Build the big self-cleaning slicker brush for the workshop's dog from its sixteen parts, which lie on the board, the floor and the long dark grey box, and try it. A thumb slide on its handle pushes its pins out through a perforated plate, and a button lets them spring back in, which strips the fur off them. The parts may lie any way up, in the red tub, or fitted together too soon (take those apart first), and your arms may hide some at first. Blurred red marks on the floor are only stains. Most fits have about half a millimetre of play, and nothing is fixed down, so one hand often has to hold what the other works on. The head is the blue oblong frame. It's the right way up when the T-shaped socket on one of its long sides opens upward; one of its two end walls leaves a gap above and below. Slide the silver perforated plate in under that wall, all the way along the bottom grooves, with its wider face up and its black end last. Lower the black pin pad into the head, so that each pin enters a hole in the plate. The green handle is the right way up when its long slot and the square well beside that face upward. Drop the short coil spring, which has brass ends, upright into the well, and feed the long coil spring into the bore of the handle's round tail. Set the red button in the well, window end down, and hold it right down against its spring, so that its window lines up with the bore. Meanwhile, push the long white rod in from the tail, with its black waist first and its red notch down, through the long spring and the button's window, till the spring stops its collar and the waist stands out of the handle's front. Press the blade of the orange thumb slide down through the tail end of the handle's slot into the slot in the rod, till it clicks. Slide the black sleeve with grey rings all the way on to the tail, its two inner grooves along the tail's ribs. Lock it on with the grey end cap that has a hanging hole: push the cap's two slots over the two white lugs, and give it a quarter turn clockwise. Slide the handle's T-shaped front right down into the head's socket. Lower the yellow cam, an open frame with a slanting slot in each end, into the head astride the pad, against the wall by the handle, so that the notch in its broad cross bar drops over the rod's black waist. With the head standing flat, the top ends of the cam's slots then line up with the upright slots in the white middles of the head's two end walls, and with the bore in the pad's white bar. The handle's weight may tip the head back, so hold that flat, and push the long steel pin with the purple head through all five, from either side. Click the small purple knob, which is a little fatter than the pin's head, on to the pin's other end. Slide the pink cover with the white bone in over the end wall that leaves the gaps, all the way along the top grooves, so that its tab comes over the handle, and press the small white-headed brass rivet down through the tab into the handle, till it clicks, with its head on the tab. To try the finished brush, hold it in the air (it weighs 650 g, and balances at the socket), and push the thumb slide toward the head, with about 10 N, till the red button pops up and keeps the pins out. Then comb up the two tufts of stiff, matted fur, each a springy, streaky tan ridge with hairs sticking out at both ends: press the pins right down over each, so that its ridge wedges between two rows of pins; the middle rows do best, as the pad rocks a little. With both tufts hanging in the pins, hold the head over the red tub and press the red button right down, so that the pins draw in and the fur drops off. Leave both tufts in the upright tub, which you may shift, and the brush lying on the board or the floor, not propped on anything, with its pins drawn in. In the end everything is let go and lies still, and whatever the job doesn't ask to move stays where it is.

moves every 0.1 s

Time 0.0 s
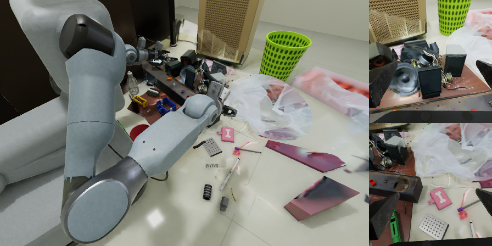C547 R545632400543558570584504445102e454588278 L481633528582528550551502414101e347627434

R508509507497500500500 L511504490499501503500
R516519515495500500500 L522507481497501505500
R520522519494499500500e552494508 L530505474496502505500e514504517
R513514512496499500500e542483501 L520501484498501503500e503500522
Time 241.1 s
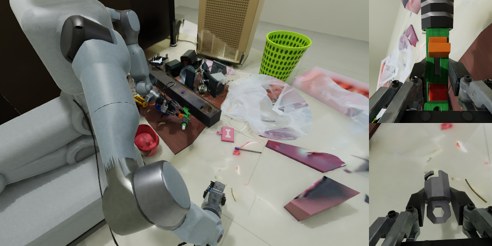C547 R538704338528567569592502462033e480573278 L500685436583536456452585479026e419580503

R481489523498500502490e499483493 L505497499498504491490
R478484531499499502490 L505499498498506490490
R484488523 L504500499500504493490
R483490522500499501490 L503501500500503493490
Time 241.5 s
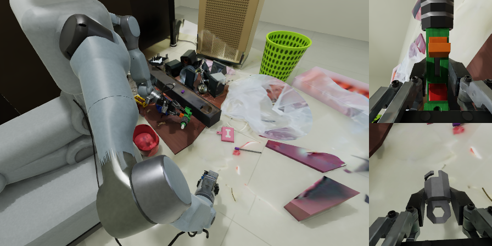C547 R532700347526569568592502462033e481566276 L501684436583524451462590480026e418585500

R480489523498499502490 L503498498499505491490
R475485531499498503490 L504501498499506491490
R484489522 L504501500499504494490e494515493
R484490521500499502490 L503501500500504493490e493516493
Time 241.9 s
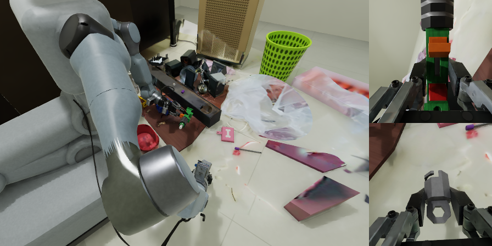C547 R525696355524570567593504463033e484561277 L501683435582515445469593481026e417591497

R482488523498500502490 L505498500499504491490
R477484531499499502490 L506499499499505490490
R483489522e501495499 L505499499499503493490
R484490521499499501490e500497499 L503502502
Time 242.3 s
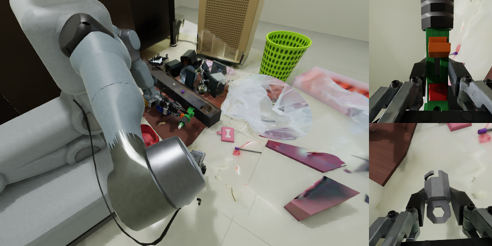C547 R518692364522573565593505464033e487558277 L502682435580505440480596481026e417597492

R482488524498500502490 Le490505503
R476483532 L501499498e488504504
R485488521500499501490 L502498501
R483490520499499502490 L502498499
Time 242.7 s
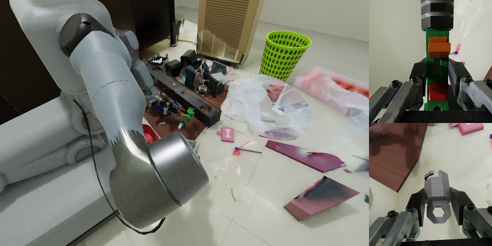C547 R511688372520575563593506463033e488556278 L502683435580504440480596481026e414599493

R481488524 L501499498
R478483532500499502490 L500499498
R485488522 Le493502503
R486488523500500501490 Le492502503
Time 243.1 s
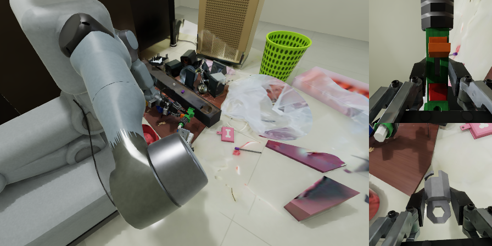C547 R504684381518577561593507464033e487558278 L502683435579505439480596481026e413599493

R482488525498500502490 L502499501
R477482533500499502490 L501499500
R487487523
R487489521500500501490
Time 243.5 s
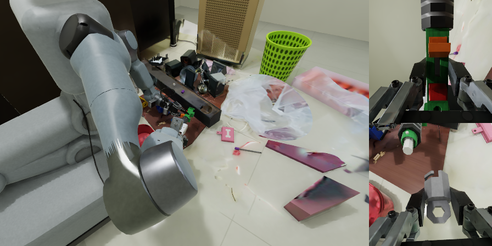C547 R497680389516579559593508464033e484562277 L502683435580504440480596481026e412600493

R487490521499500502490
R486486525 Le494502502
R490490519500500501490e487518499 Le493502502
R491492515e489516500
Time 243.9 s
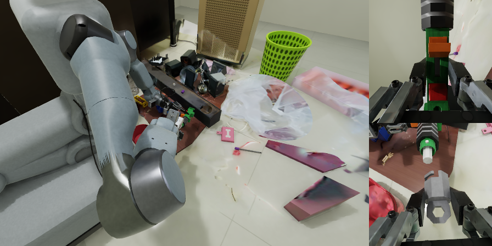C547 R491677396513581558593510464033e480569276 L502682435580504440480596481026e410600493

R498494515
R502498513
R503499511
R503500509
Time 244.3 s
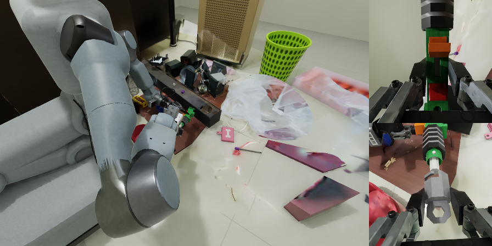C547 R491677400513580558593510464033e477574277 L502682435580504440480596481026e410600493

R502500509
R502500508
R503500508
R502500505
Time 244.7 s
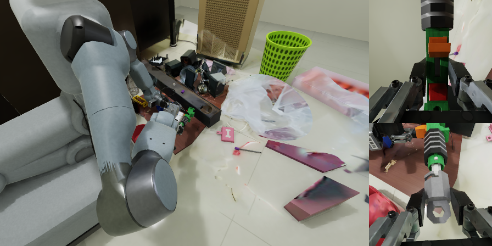C547 R492677403513580558593510464033e476577278 L502682435580504440480596481026e410600493

R501500503e505501502 Le495501501
Re505499502 Le495501501
R502499501
R502499500
